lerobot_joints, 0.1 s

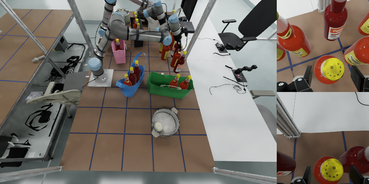R joints 98 -52 62 -129 -95 8, 844 -150 263, 47 -2 -88, -4 -100 0, 66. L joints -99 -114 -85 -43 85 8, 725 98 260, 44 -15 -88, -32 -95 0, 65. Camera 425 -1127 1007, 0 50 -86, 100 2 1
{"right_j1.pos": 97.6, "right_j2.pos": -51.9, "right_j3.pos": 61.5, "right_j4.pos": -129.0, "right_j5.pos": -95.1, "right_j6.pos": 7.8, "right_grip.pos": 75, "left_j1.pos": -99.5, "left_j2.pos": -113.8, "left_j3.pos": -84.6, "left_j4.pos": -43.1, "left_j5.pos": 85.4, "left_j6.pos": 8.0, "left_grip.pos": 75}

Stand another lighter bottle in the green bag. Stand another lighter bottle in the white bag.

{"right_j1.pos": 97.5, "right_j2.pos": -50.6, "right_j3.pos": 62.4, "right_j4.pos": -131.0, "right_j5.pos": -95.0, "right_j6.pos": 7.7, "right_grip.pos": 76, "left_j1.pos": -99.5, "left_j2.pos": -115.4, "left_j3.pos": -85.6, "left_j4.pos": -40.6, "left_j5.pos": 85.4, "left_j6.pos": 8.0, "left_grip.pos": 75}
